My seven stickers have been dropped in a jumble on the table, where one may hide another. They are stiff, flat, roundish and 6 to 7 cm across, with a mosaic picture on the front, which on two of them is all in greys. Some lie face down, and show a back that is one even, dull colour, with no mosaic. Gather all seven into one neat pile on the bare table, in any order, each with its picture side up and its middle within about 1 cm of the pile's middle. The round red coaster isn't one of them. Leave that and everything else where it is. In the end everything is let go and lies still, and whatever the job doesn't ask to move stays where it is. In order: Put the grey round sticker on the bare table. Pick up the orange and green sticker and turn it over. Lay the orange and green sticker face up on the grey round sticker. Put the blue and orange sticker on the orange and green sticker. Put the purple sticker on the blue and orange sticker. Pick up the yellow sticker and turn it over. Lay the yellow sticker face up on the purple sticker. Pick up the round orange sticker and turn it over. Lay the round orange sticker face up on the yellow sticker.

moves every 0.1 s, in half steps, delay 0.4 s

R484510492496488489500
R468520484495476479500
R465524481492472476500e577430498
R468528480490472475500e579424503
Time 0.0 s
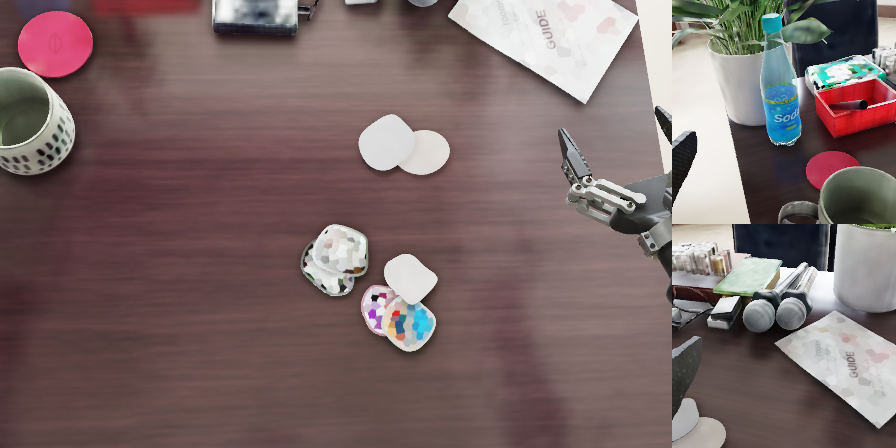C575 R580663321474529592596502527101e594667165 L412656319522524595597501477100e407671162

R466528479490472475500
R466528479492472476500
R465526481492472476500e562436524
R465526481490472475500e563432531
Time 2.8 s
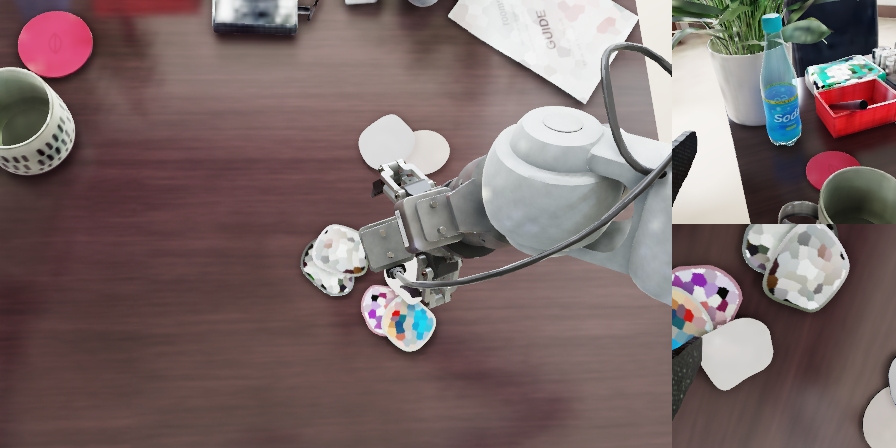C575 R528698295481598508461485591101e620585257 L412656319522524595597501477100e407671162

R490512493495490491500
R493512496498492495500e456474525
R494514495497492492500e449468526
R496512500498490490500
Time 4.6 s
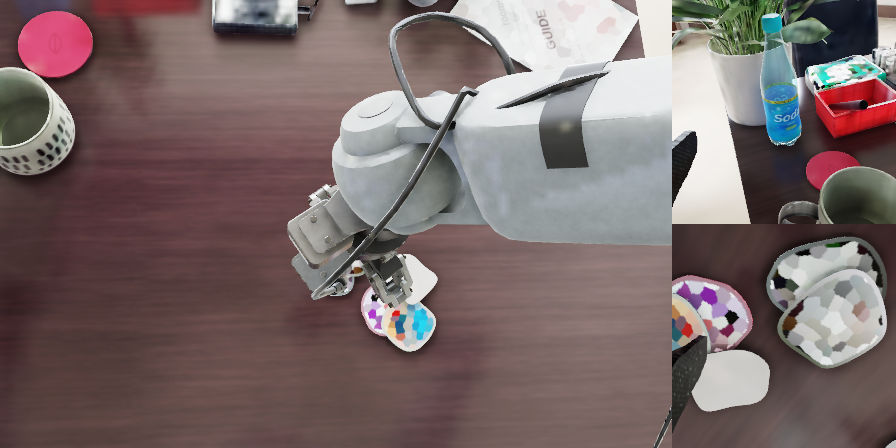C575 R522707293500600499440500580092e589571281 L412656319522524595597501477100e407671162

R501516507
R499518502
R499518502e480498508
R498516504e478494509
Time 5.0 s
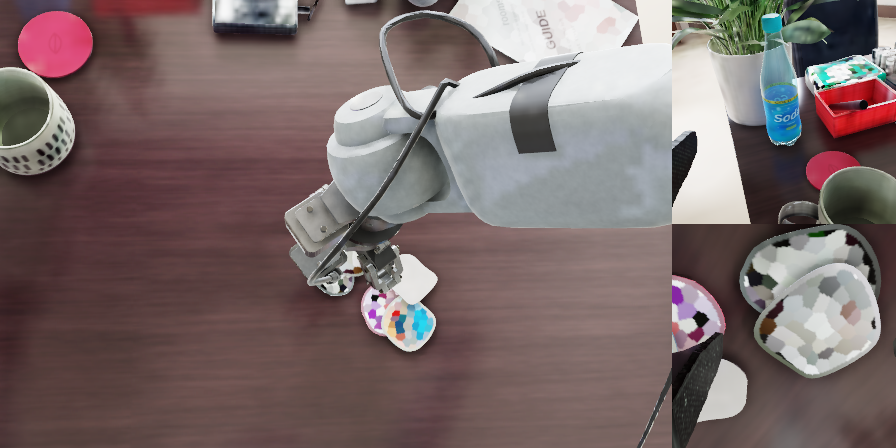C575 R521713297500600500440500580084e585573284 L412656319522524595597501477100e407671162

R501514503
R501510503
R500508500
hold
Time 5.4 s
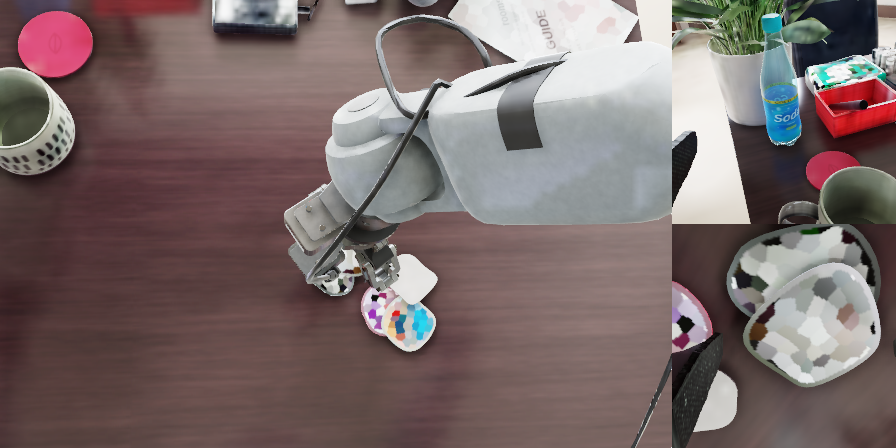C575 R521716297500600499440500580084e583574285 L412656319522524595597501477100e407671162

hold
hold
hold
hold
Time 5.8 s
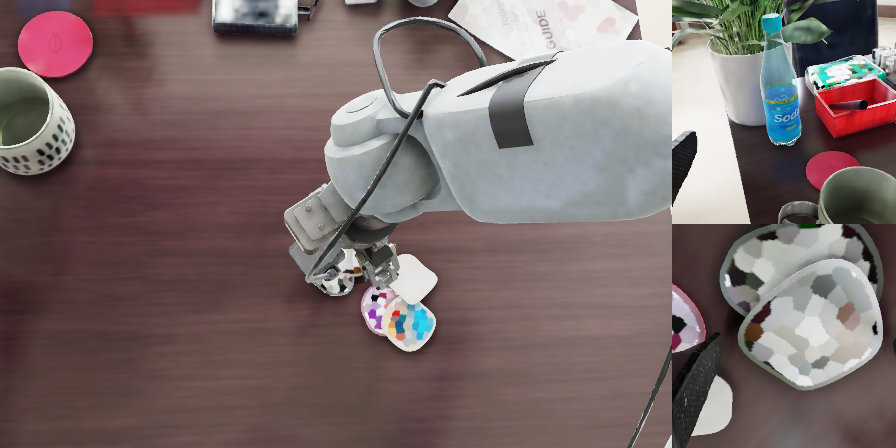C575 R521717298500600500440500580084e581574286 L412656319522524595597501477100e407671162

hold
R500500500500500500479
R500500500500500500479
R500500500500500500485
R500500500500500500495
R500500500500500500495e489488499
R500500500500500500495e489488499
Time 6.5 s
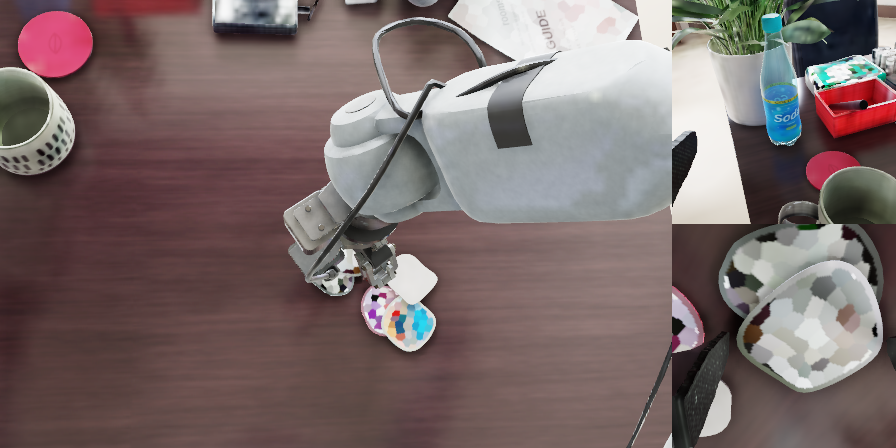C575 R521717298500600499440500580074e581574286 L412656319522524595597501477100e407671162

R501500498500500500505
R501500498
hold
hold
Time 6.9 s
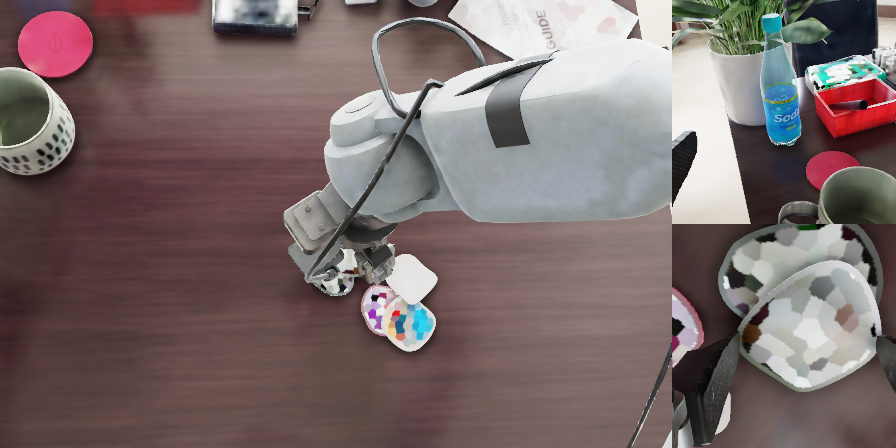C575 R521717298500600499440500580069e580573286 L412656319522524595597501477100e407671162

hold
R499480497500498500490
R497460496500496500490
R486466488502492501490
R478484482502490501490
R481494480500490500490
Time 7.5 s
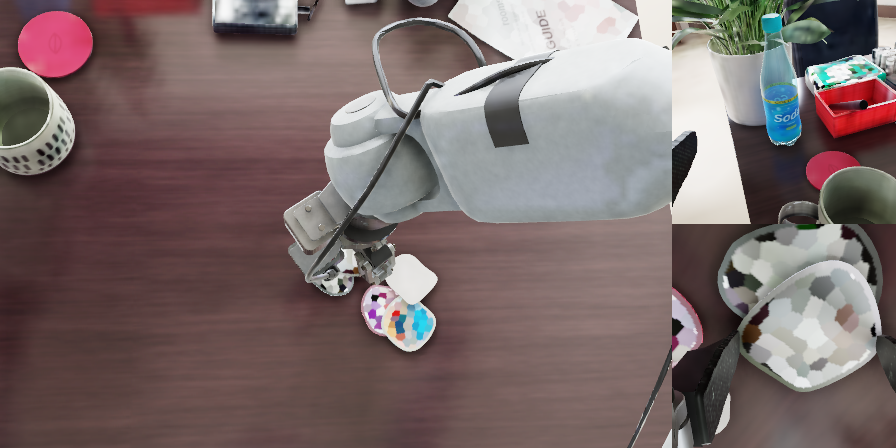C575 R521717297500600499440501580069e580572286 L412656319522524595597501477100e407671162

R487504491e479494505
R492512498e481498506
R498514499
R498514499500498500490
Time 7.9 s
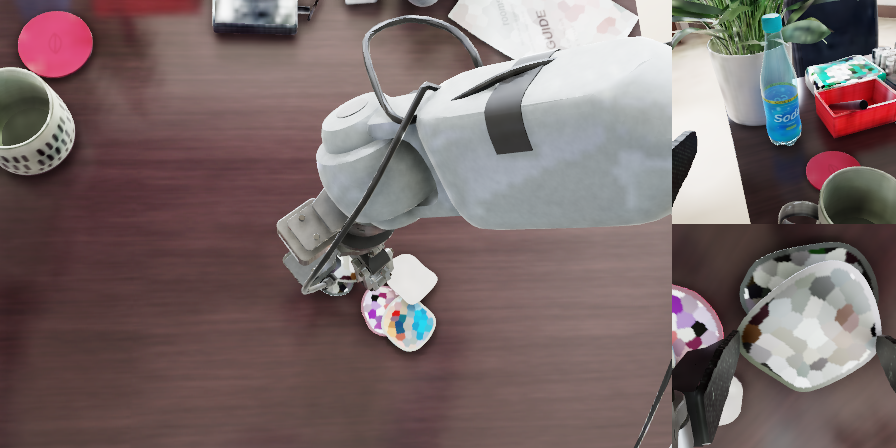C575 R519712294500600499436500577069e579569285 L412656319522524595597501477100e407671162

R498514499
R497516501500496500490
R497510501
R497504501
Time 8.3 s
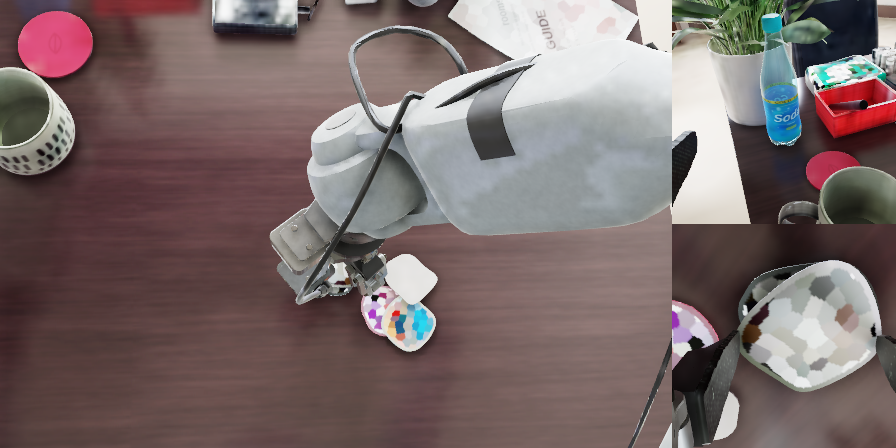C575 R518715294500600500435500576069e576569286 L412656319522524595597501477100e407671162

hold
hold
hold
hold
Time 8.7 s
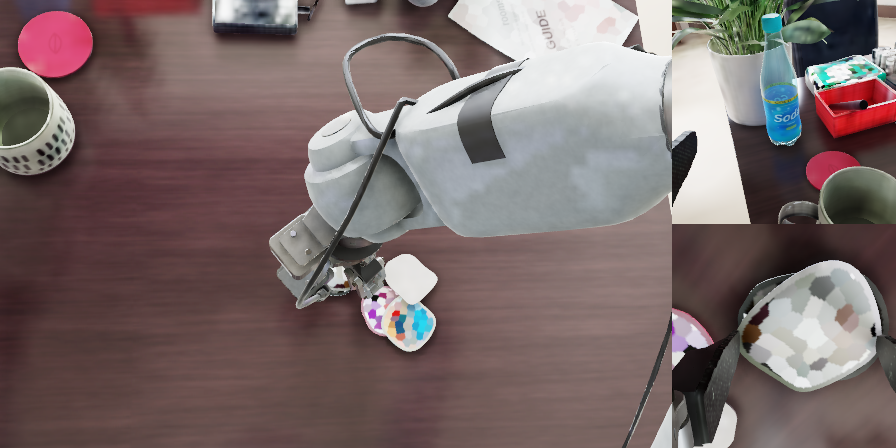C575 R518717293500600500434500575069e575571287 L412656319522524595597501477100e407671162

R499498502500500500514
R499498502500500500512
R509474500500498500509
R520450496
R545454495500496500500
R562472488500494500500
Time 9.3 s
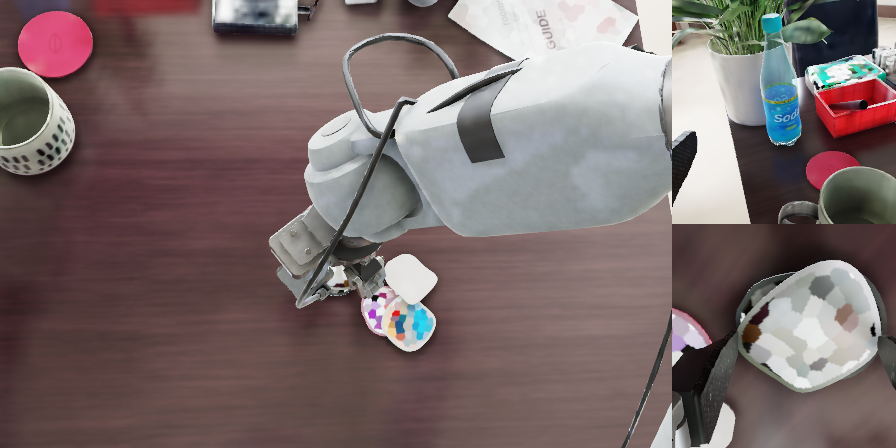C575 R518717294500600500433500575078e576569286 L412656319522524595597501477100e407671162

R563484484500496500500
R545488486500496500500
R537496489
R533502492498498499500
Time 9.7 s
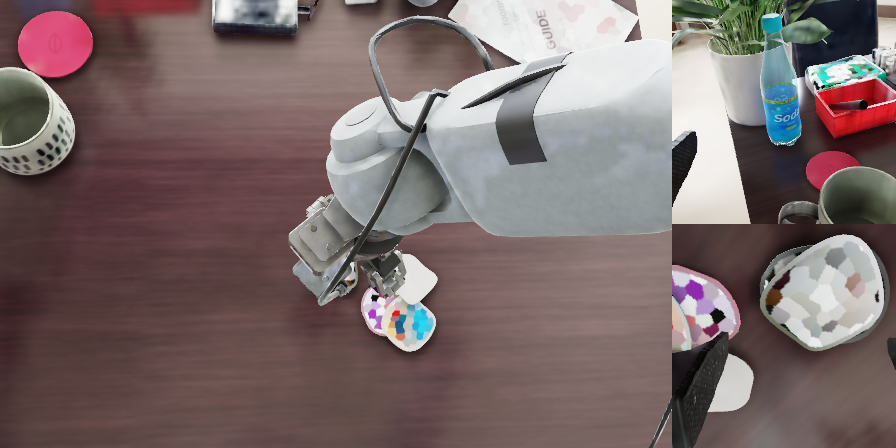C575 R525709293499600500431500572080e581564281 L412656319522524595597501477100e407671162

R530504493
R525502494500498500500
R521500495
R516500495
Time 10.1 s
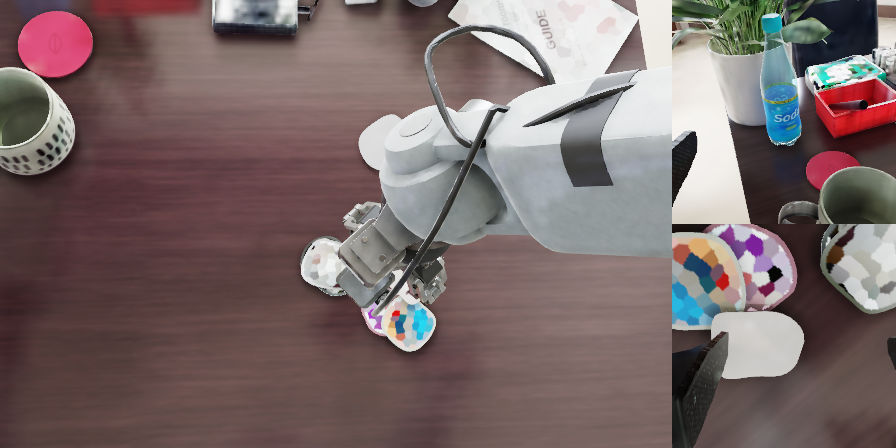C575 R532708291499600500429500570080e587562276 L412656319522524595597501477100e407671162

R515500496500498500500
R516502495
R516502495
R509500495
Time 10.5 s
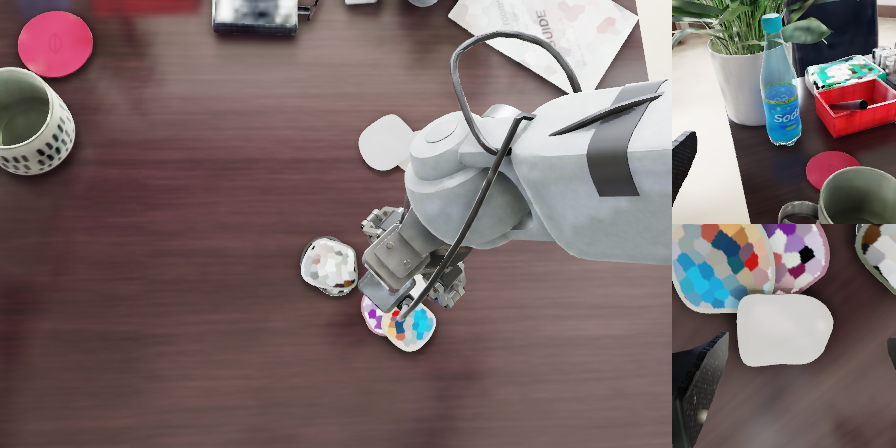C575 R536709290499600500428500570080e590561274 L412656319522524595597501477100e407671162

hold
hold
hold
hold
